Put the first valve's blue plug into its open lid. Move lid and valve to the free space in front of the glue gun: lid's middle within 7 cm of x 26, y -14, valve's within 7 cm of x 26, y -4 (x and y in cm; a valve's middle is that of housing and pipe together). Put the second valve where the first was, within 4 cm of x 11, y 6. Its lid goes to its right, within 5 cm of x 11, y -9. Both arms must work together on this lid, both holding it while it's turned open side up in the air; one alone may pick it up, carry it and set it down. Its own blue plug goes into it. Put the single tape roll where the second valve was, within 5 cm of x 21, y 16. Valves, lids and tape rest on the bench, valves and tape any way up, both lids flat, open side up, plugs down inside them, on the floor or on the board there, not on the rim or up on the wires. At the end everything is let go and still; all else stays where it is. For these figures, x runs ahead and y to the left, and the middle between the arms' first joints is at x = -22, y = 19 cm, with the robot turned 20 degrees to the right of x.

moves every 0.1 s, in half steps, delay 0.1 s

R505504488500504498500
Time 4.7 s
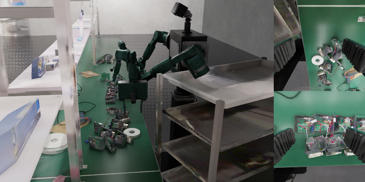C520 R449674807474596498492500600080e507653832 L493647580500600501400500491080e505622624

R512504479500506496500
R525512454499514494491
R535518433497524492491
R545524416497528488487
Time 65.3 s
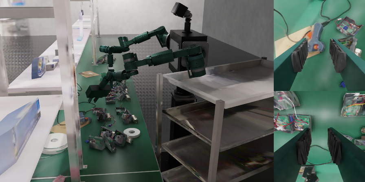C520 R447677768500600504514504401026e475608828 L420679693454578543582519554036e492596607

L533526487470526499500e502500518
L537524490472526495500e502502518
L539520490476526496500e502500516
L539518490478528496500e503500514
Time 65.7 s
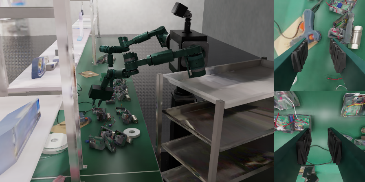C520 R447677768500600504514504401026e475608828 L427684690463587533591527531036e493596611

L537518490479526494500e502500516
L539516494481524492500e504500517
L539512494485524492500e503500512
L539510494487524493500e501500508
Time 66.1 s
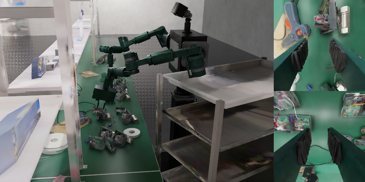C520 R447677768500600504514504401026e475608828 L436688688474593525596525507036e494596614

L537508494487524493500e503500510
L533506495489522493500e503500510
L529506495491518493500e501500508
L524504497492516495500e501500506
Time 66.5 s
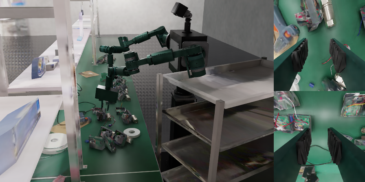C520 R447677768500600504514504401026e475608828 L443689686483597520597520488036e494596616

L522504498494514495500e501500506
L516502500496510496500e502500504
L512500499498506498500e502500504
L506500499498504500500e500500502
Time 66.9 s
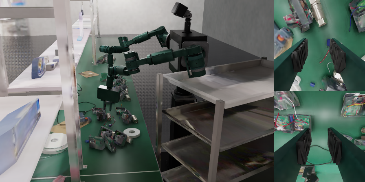C520 R447677768500600504514504401026e475608828 L448690686488598518596516478036e494596618

Le502500504
hold
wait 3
L496512504498502502500
L491522505495502506500
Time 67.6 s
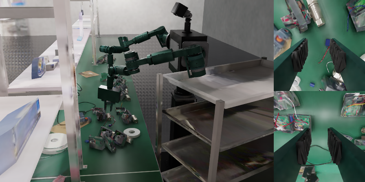C520 R447677768500600504514504401026e475608828 L448691686488598517596515476036e495598620

L489548507491502507495
L485570507489504509495e532558558
L495578506493504505500e533564546
L506582501
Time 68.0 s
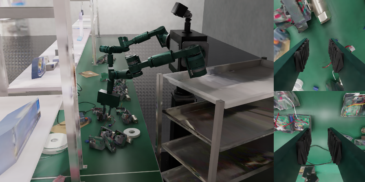C520 R447677768500600504514504401026e475608828 L445704687483598511594519473032e500605628

L515562488496500496500
L524538478493500493500
L527526471489500491500
L527516469489500491500
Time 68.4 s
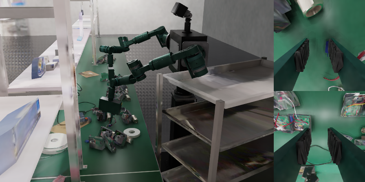C520 R447677768500600504514504401026e475608828 L448713683486599507595515472032e504611633

L518518482495498493500
L507522493e516516520
L504514500500500500495
L500504500498500500495
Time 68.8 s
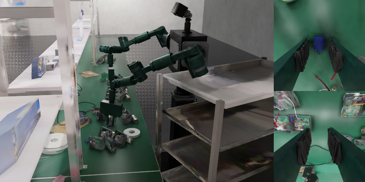C520 R447677768500600504514504401026e475608828 L452717680490600503595510470030e506613635

L500502500500500500492
L502500502502500500492e497506490
L498500500502498500492
L498500502500498500492
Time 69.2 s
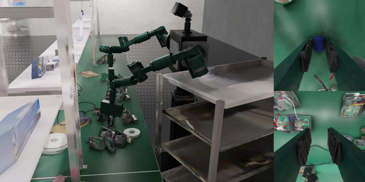C520 R447677768500600504514504401026e475608828 L453717680491600502595509470022e506613635

L496500502502496502492
L500498502502498502492
L498500496500500500495e503500506
L498500498500500500506e507498515
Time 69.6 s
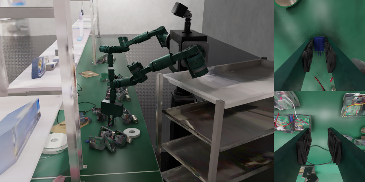C520 R447677768500600504514504401026e475608828 L452717680490599503595510472020e505613634

Le507500513
Le509502515
Le509502515
Le509502515
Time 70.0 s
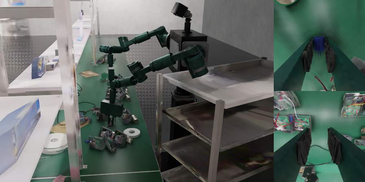C520 R447677768500600504514504401026e475608828 L452717680490599503595510471020e505613634

Le509500515
Le509500515
Le509502515
Le509502515
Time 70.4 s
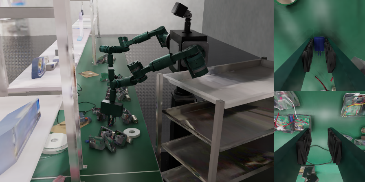C520 R447677768500600504514504401026e475608828 L452717680490599503595510471020e505613634

Le509502515
Le509502515
Le509502515
L491494509504500502500
L482486520506500505500
L475472532509500509500
L470460541515500512500e485496472
L490436539504500502500
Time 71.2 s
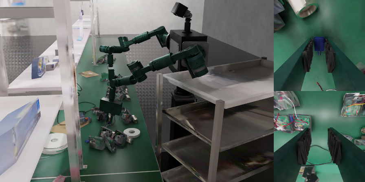C520 R447677768500600504514504401026e475608828 L449713686486599509594516471020e505611635

L511414533489500491500
L537424566501490492500
L561444593515476495500e493502487
L565482591522470498500
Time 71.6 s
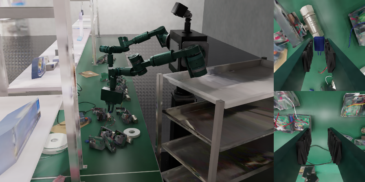C520 R447677768500600504514504401026e475608828 L455696700489599511597513481020e505606639

L566506597528464503500
L567514591528468503500
L560512585526472503500
L540508558518480502500
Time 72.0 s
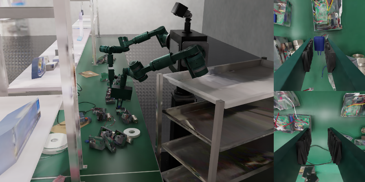C520 R447677768500600504514504401026e475608828 L467697718483595525598516508020e506613636

L523506535510490501500e521534506
L510502515504496500500e516524506
L504500502
hold
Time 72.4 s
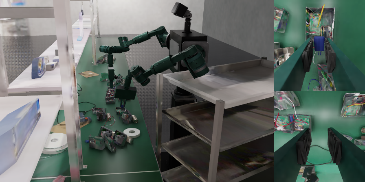C520 R447677768500600504514504401026e475608828 L472699724480593530597516516020e510619637

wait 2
L495510508504500502500
L492518515506500505500
L485536525511500509500
L480550536515500512500
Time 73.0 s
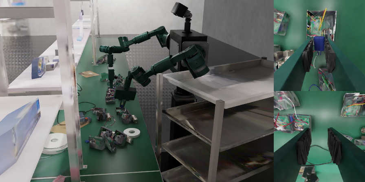C520 R447677768500600504514504401026e475608828 L470701727477591534597518517020e511620638

L487544529509502507500
L492534519506502505500
L492526515
L495522512
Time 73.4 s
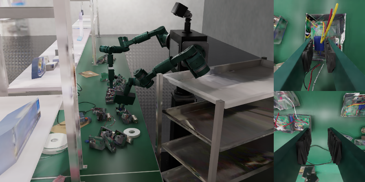C520 R447677768500600504514504401026e475608828 L466710732472587540596522518020e516624642

L499512508
L502502504
hold
hold
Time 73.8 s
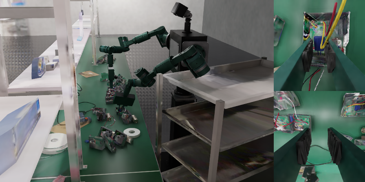C520 R447677768500600504514504401026e475608828 L466712733472587540596522518020e518623645

hold
L500500500500500500514
L500500500500500500506
hold
hold
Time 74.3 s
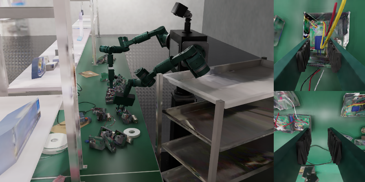C520 R447677768500600504514504401026e475608828 L466712733472587540596522518027e518623645

hold
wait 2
L505486494
L507474489
L517452470489500493500
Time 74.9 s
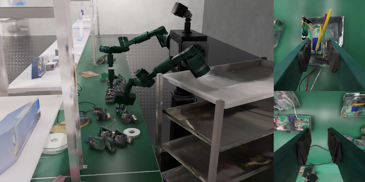C520 R447677768500600504514504401026e475608828 L468710734473587541596522517026e516623643

L525430456477500486500
L506426446475498485514
L490432443475496485514
L474436441479492488522
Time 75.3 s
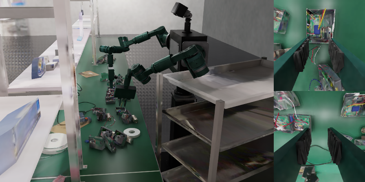C520 R447677768500600504514504401026e475608828 L470697723481595526598515516036e510616640

L464440440483490490516
L473458455488494495514
L483472472494496497506e498494502
L491488487e504506504
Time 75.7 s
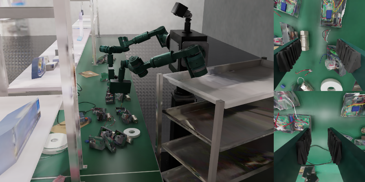C520 R447677768500600504514504401026e475608828 L464686712486598514597511520060e506606641

hold
hold
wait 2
L503502494498502500500e498496498
L509510473492506497500e490492485
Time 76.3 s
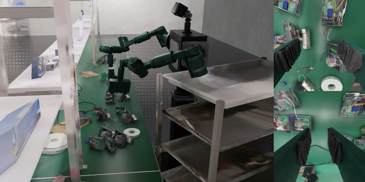C520 R447677768500600504514504401026e475608828 L464685711487598513597511520061e506607640

L518522442484512494500e479486470
L527532410479514492500e471480455
L535542377471514487500e466474444
L540546349466512482500e468470442
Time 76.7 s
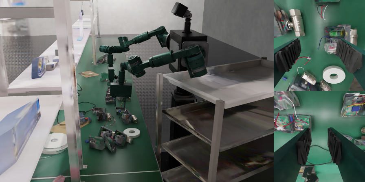C520 R447677768500600504514504401026e475608828 L469691696493600501599507509061e502604633

L543540336466508482500e470468443
L541530337466504482500e476468445
L534518363472500483500e482474462
L521508416483498490500e491484475
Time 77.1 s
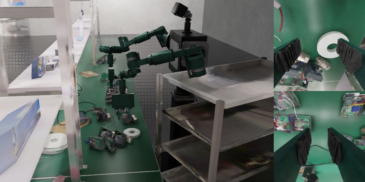C520 R447677768500600504514504401026e475608828 L478699662506597475600495504061e496598622

L507502469494500497500e497494490
L500500496
hold
hold
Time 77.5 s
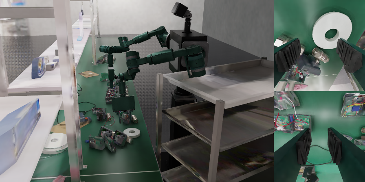C520 R447677768500600504514504401026e475608828 L480700654509595470600492504061e495596619

hold
L500512498
L503522494
L505540488
L507554487500498498500e513564487
L507550487e514566485
